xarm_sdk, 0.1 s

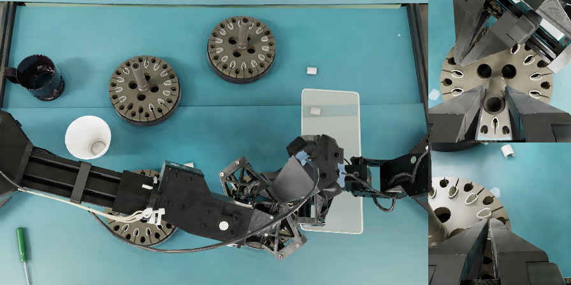R -14 -98 52, 8 88 -47, 100 -9 0, 0. L -59 -94 113, 25 -33 -91, -82 -57 -1, 15. Camera -157 6 797, 28 -1 -96, 0 -100 1
right.set_servo_cartesian([-14.5, -98.1, 52.0, -179.9, -62.2, 84.9])
right.set_gripper_position(0)
left.set_servo_cartesian([-58.5, -94.0, 113.5, -179.1, -24.6, -55.5])
left.set_gripper_position(204)

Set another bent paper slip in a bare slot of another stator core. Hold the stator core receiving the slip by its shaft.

right.set_servo_cartesian([-14.4, -99.4, 55.4, -179.7, -61.9, 84.8])
left.set_servo_cartesian([-58.8, -93.9, 113.5, -179.2, -24.5, -55.5])
left.set_gripper_position(0)
